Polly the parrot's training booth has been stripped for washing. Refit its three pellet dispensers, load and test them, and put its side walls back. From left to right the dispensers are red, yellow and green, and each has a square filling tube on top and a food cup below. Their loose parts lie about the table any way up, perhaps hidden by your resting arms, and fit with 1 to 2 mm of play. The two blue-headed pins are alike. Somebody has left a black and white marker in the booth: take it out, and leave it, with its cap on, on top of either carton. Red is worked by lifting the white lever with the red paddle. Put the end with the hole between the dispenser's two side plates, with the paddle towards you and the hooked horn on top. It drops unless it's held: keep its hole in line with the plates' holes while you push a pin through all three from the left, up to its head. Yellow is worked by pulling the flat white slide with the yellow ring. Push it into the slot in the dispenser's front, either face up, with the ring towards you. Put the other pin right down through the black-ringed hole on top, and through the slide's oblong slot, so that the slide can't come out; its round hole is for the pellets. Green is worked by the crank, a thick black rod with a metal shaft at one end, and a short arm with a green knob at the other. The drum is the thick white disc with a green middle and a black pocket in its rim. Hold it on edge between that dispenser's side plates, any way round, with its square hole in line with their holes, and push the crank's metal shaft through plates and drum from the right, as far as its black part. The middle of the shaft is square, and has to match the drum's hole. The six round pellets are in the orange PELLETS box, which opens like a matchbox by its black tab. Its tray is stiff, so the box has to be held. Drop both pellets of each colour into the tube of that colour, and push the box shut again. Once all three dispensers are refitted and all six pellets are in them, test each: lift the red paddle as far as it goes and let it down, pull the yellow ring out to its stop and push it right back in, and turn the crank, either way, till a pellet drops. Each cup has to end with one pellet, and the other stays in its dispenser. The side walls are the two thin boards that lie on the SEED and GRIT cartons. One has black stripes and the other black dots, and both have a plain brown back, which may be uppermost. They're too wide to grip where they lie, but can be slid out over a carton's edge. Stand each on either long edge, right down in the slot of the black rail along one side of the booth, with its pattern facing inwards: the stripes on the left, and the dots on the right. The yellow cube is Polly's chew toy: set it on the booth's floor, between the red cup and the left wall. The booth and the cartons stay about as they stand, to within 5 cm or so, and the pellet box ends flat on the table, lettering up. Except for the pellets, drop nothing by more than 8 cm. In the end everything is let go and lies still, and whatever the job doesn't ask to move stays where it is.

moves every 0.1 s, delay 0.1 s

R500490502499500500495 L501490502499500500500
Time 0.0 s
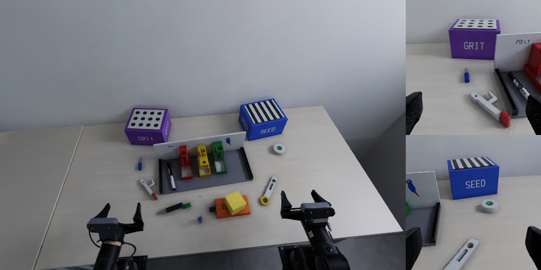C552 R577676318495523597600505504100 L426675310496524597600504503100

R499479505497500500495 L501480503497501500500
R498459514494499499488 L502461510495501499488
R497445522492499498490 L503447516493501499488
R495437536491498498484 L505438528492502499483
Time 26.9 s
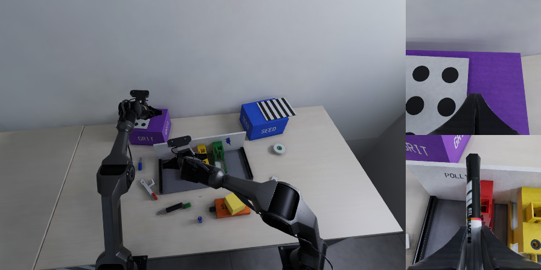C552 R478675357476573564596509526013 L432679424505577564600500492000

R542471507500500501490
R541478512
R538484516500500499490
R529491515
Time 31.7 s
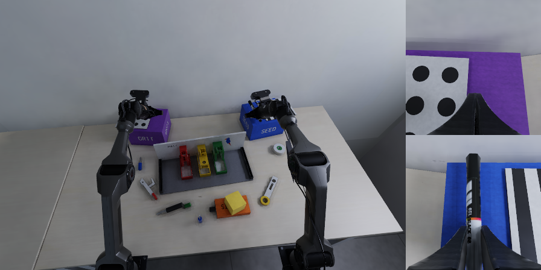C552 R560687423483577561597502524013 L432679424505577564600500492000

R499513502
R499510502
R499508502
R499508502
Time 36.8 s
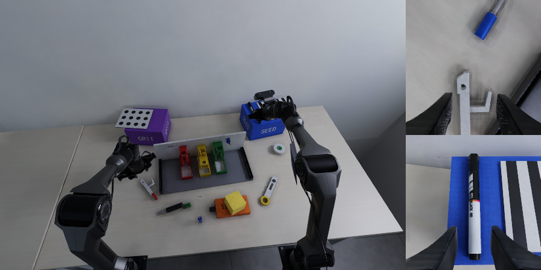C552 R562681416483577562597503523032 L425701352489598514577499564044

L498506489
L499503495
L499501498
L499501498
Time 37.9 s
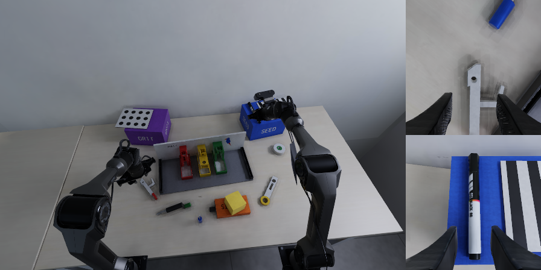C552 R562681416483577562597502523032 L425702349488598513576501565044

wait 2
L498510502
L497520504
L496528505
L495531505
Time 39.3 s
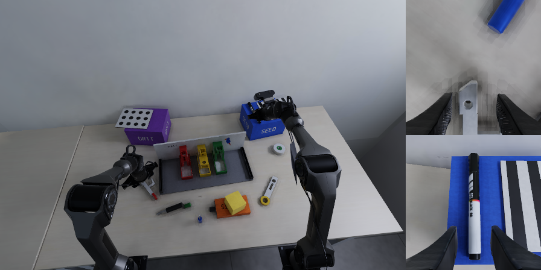C552 R562681416483577562597502523032 L424716352488598514577500564044

L496510499
L496510499
L497508499
L497507499
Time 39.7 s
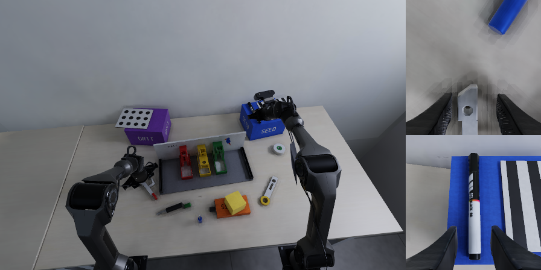C552 R562681416483577562597502523032 L424718352488598514577500564044

L497505498
L497504498
L497504499
L497504498
L497504498
L497504498
L497504498
L497504499
L497504499
L498503499
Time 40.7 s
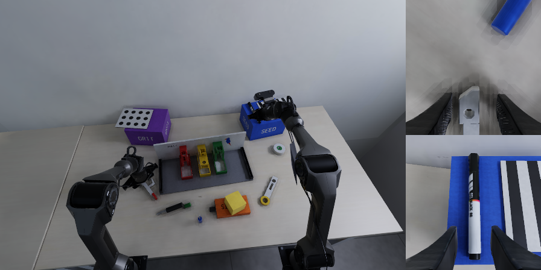C552 R562681416483577562597502523032 L423719352488598513576500565044

L499502499
hold
hold
L499501500499499500460
L499501500499499500460
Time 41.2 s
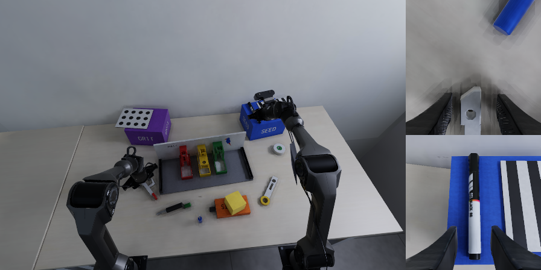C552 R562681416483577562597502523032 L423719352488598513576500565029

L499501500500499500471
L500501500500500500483
L500501500500500500483
L500501500500500500483
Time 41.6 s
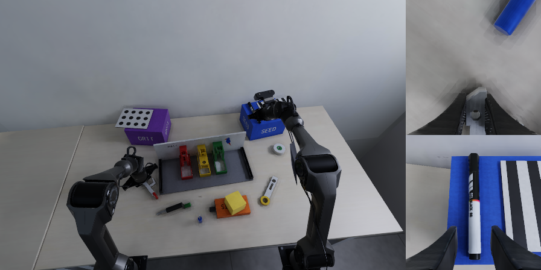C552 R562681416483577562597502523032 L423719352488598513576500565018

L500495500
L500490500
L499482500
L500474500
L500474501
L500477502
L501484502
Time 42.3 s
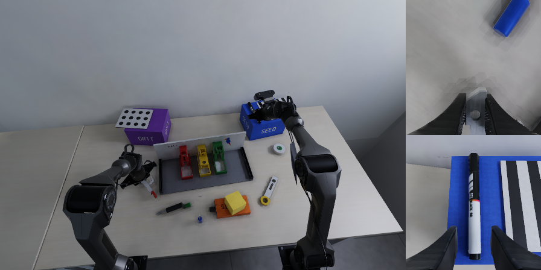C552 R562681416483577562597502523032 L423713352487598513576501565018

L501489502
L501492502
L501493503
L501493503
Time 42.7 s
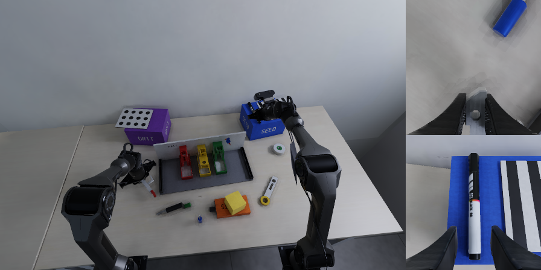C552 R562681416483577562597502523032 L423712352487598513576501565018

L501493503
L501493503
L501493503
L502493503
L502494503
L501494502
L502493503
L502494503
R498491495503504501500 L510488504503501498490
R495482489506508501500 L518482505505503496490
R487466480513513504506 L532470507509505493490
R478453474519514507506 L545462509512509491490
R468446465522511512506 L557454510515511489490
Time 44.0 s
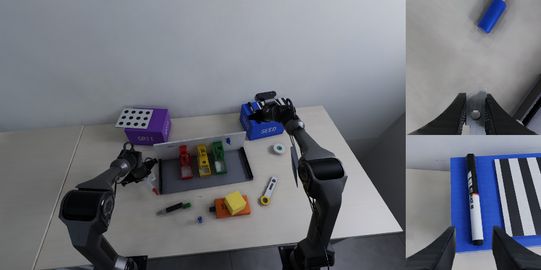C552 R560674408490571570599502512038 L430705353493598520578493562018

R463445459524507515500 L564450511518512487490
R463456460521502516505 L567446513520513486490
R465465463517498516500 L568444515521513485490
R466474462513494516505 L568443515521513486490
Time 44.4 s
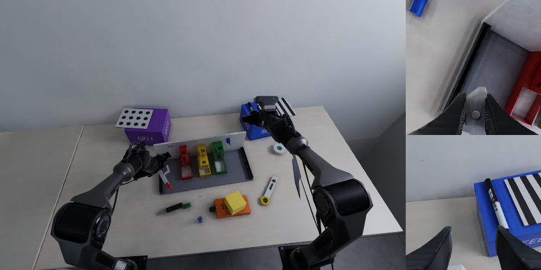C552 R549658394484552584598516508044 L450691357509592538583472548018

R465479460511492516500 L568442514520513486490
R463483456509490517500 L568441513520513486490
R461485452508488518500 L569441513521514485490
R461490447505486518500 L568440512521514485490
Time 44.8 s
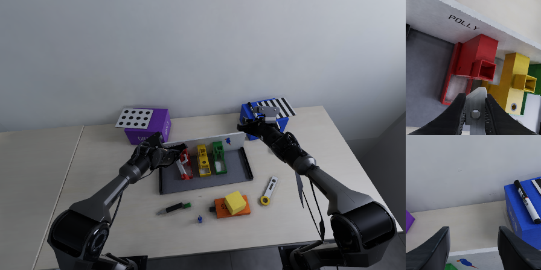C552 R539653379468539586593532519046 L471676362527580553584453529018

R461493444503484518500 L568439512521513485490
R462499439499482519505 L564441511520512486490
R462503435497480518505 L561446510519511487490
R466508437495481516500 L550457508515510489490
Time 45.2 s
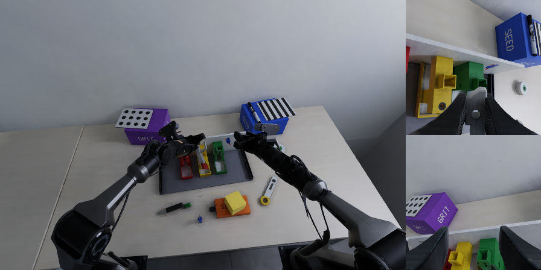C552 R528652359447530579580549535051 L492659366545563564578438506018

R471510441494482513500 L542463506513508491490
R479509454494486510500 L529472505510506493490
R483508464495489508500 L522477503507504495490
R488506476496492505500 L513483502505503496490
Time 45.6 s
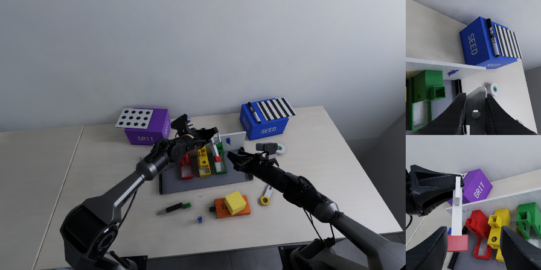C552 R521655342432527568567560543051 L502652368553553566574433494018

R492504484497495504500 L509487501503502497490
R495501491498497503500 L506489501503501498490
R496501495 L505490501503501498490
R496500498 L504489501503501498490
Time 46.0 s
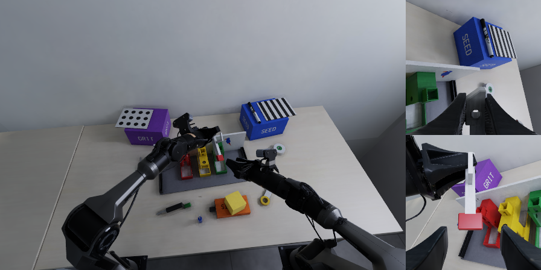C552 R520656338429527565564563544051 L503651369554552566574433493018

R497500498 L504490501503501499490
R497500499 L504490501
R497500499 L504490501
R497500499 L504490501
R497500499 L504490501
R497501499 L504490500
R497501499 L504491500
R498501499 L504491500
R498501499 L504491500
R498501500 L504491500
R498501500 L504491500
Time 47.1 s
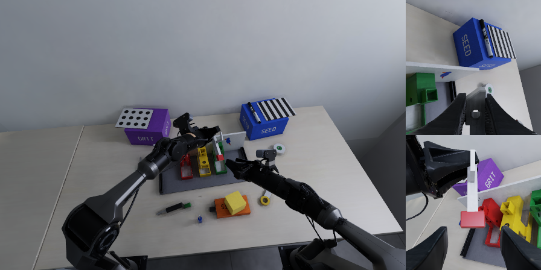C552 R520656338428527564563563544051 L503651369554552566573433492018

R498501500 L504491501
L502493501
L501496501
hold
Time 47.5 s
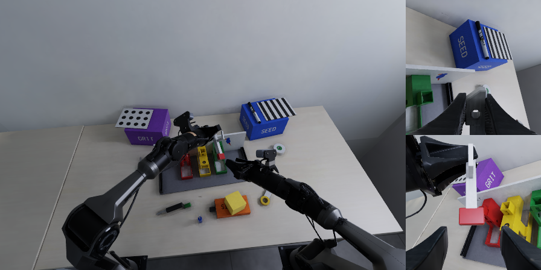C552 R520656338428527564563563544051 L504649369555550567573432491018

hold
R493502506
R487504513499499499500
R489502512
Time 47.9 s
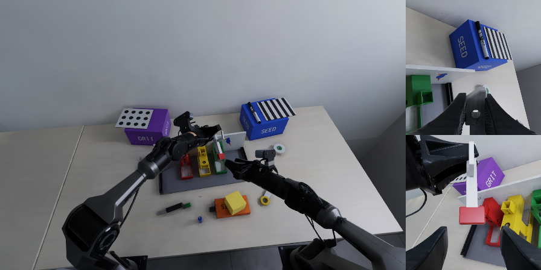C552 R518657339428528563563563545051 L504649369555550567573432491018

R489499513
R489499513
R490499512
R491498511
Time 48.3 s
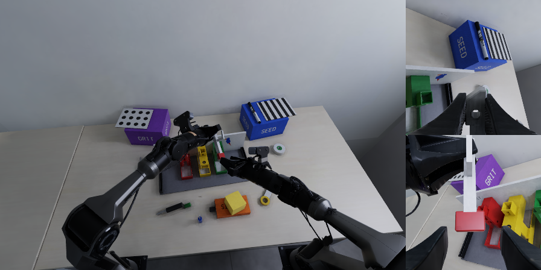C552 R515658342428529563564563544051 L504648369555550567573432491018

R491498510
R491498509
R492498508
R492498508501499502500
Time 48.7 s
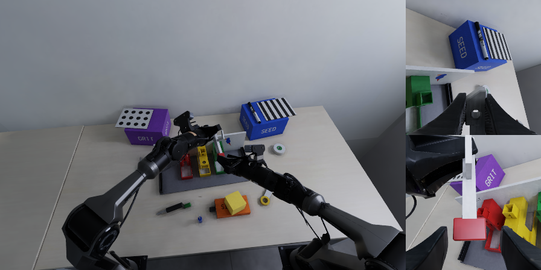C552 R513659344428529563564563544051 L504648369555550567573432490018

R494497507
R495497506
R495497506
R496496506
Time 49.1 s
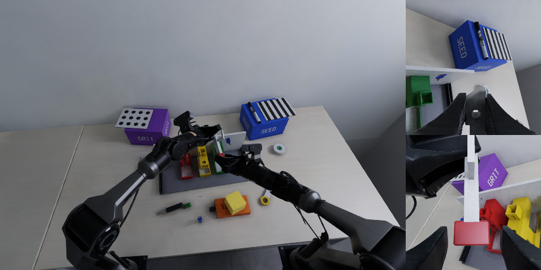C552 R511660345427528562563563546051 L504648369555550567573432490018

R498496505
R498496503
R499496503
R499496503
R499496503
R499496503
R498496503
R498496503
R499497503
R499497503
R499497503
R499497503
R499497503
R499497502
R499497502
R499497502
R499497502
R499498502
R499498502
R499498502
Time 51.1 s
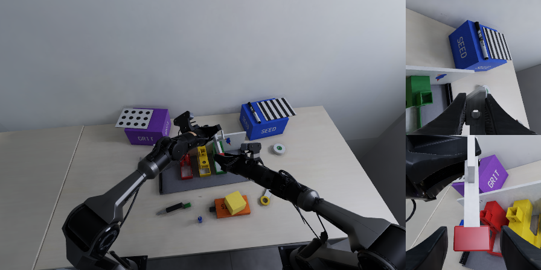C552 R510659346427528562563563546051 L504648369555550567573432490018

R499498502
R499498502
R499498502
R499497502
R499497502
R499497502
R499498501
R500498501
R500498501
R499498501
R499498501
R500498501
R499498501
R499498501
R499498501
R500498501
R499498501
R499498501
R500498501
R499498501
R499498501
R500498501
R500498501
R499498501
R499498501
R500498501
R500498501
R500498501
R499498501500500500460
R499498501500500500460
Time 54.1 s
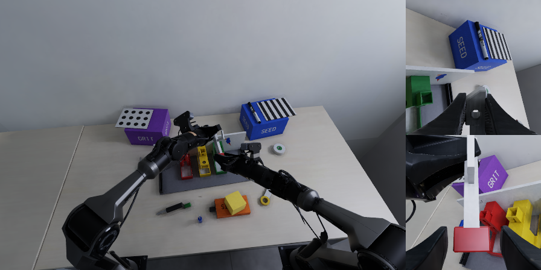C552 R510659346427528562563563545037 L504648369555550567573432490018

R500498501500501500471
R500499502500501500477
R500499501500500500477
R500500501500501500477
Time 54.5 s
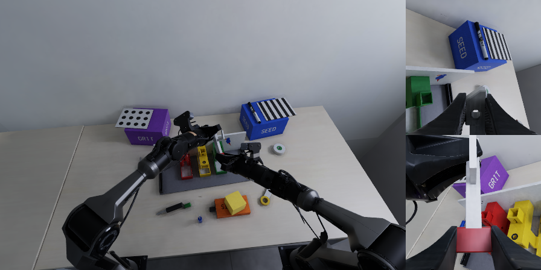C552 R510659346427527562562563546031 L504648369555550567573432490018

R500500501
hold
hold
hold
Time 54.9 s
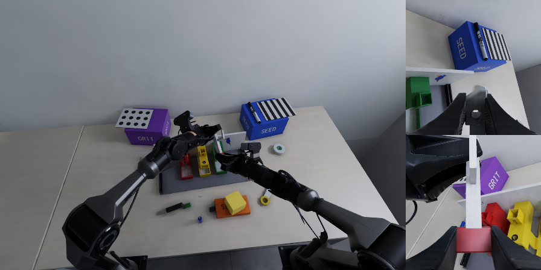C552 R510659346427527563562563546031 L504648369555549567573432490018

hold
hold
hold
hold
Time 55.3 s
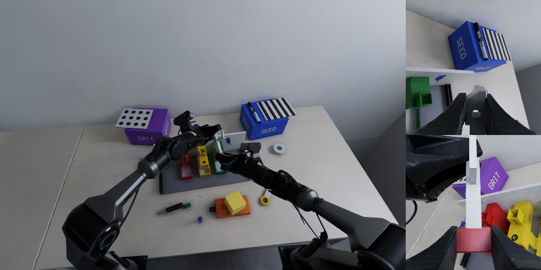C552 R510659346427527563563563546031 L504648369555549567573432490018

hold
L500501499499500500517
L500501499499500500517
L500501499500500500513
hold
R500498500
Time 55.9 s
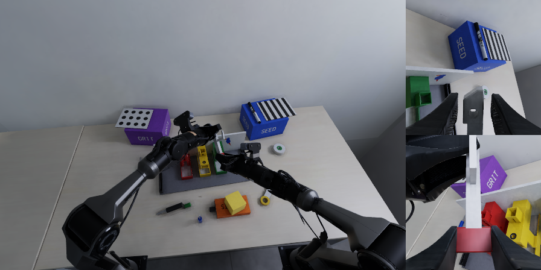C552 R510659346428528563563564544031 L504648369555550567572432491033

R500498500
R500498500 L494496494
R500498500 L489492488
R500498500 L490491489
R500498500 L489490489
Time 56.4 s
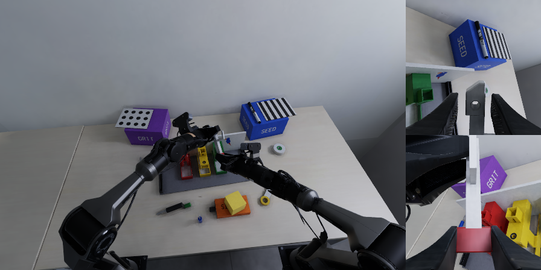C552 R510659346428528563563564544031 L503647366556549567572431490033

R500498500 L488491490
R500498500 L487493489
R499498500 L489493490
R499498500 L490494492
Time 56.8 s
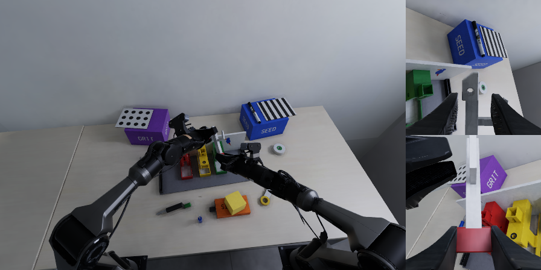C552 R510659346428528563563564544031 L501644363556549567572431489033

R499498500 L492497496
L492497496
L491497496
L491496495
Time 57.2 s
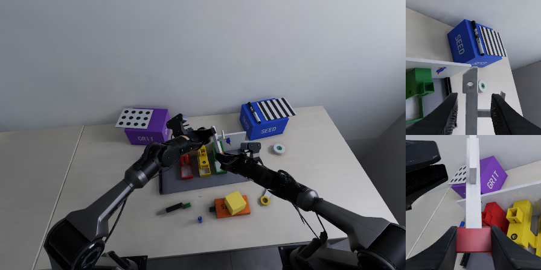C552 R510659347428528563563564544031 L499643361556549567572431489033

L491496495
L493498496
L494499498
L495500499
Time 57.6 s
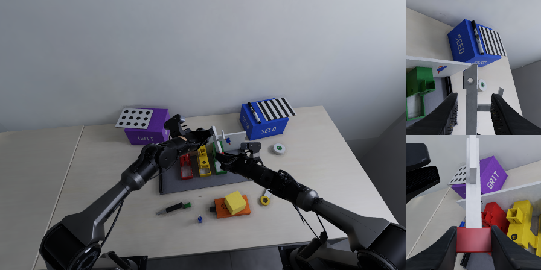C552 R510659347427528563563564544031 L498641360556549567572431489033

L495500500
L496500500
L496500500
L496500500
L496500500
L496500500
L496500500
L496500500
L496500500
L497500500
L498500500
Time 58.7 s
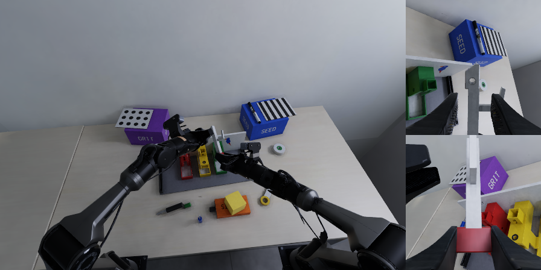C552 R510659346427527563563564545031 L497641359556549567572432490033

hold
hold
R509500504501503497490 L493507505500499502500
R517500509503506495490 L487514510501498504500
R537500517505512489490 L475527519502497508500
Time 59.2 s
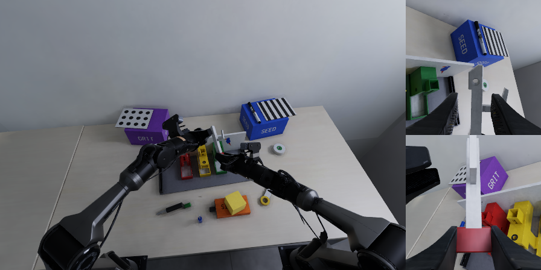C552 R511659347428528564564562545031 L495643360554551567574433491033

R554499523506518485490 L467536525503497511500
R569502522505522481490 L457545529503496514500
R577506518503523478490 L451552530503495515500
R578511508498521476490 L446554526503495516505
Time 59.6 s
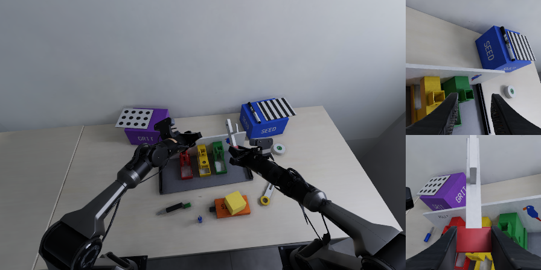C552 R530659356449534579583543535031 L481656367543556570583445493033

R576516499495519476490 L443553523502494517505
R569519489491515478490 L446547517501495516500
R563522482489511479490 L449542513501495514500
R552523473486506482490 L452539509500495513500
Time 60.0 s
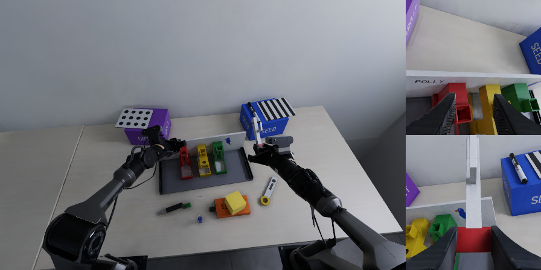C552 R553662356475547585596519518031 L463672372529563572592460498037

R542524468484502484490 L452538506499495513500
R530524460483496486490 L451538502498495513505
R523523455482492488490 L451538499498495513505
R512519460486490492490 L451538496497496513500
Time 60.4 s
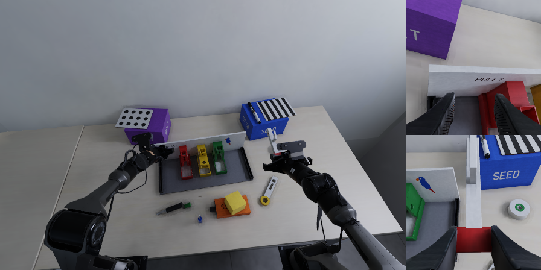C552 R566667346484564576598504517031 L447684372516568572596474503041

R503514467489490496490 L451537493497496513500
R498510480494494499490 L451537489496496513500
R498507488496497501490 L451536486496496513500
R498505493497500502490 L451536483494496513500
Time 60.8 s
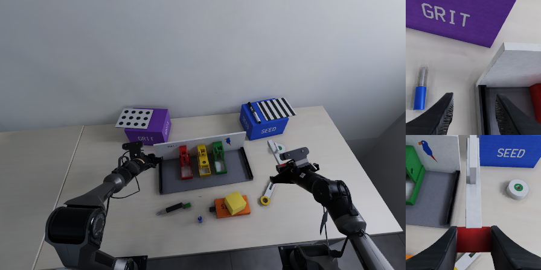C552 R567670339481570569596500526031 L431695368502573568599489509042

R499505494498501502490 L451536480494496513500
R499504495498501502490 L467525486496499509500
R499504495 L483514493499500505500
R499504495 L495506499
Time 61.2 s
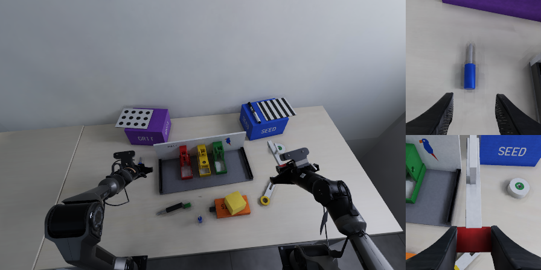C552 R567670339481570569596500527031 L419703362491577563599501513042

R499504495 L499504500
R499504495 L499504500
R499504495 L499504500
R499504495498501502490 L499504501
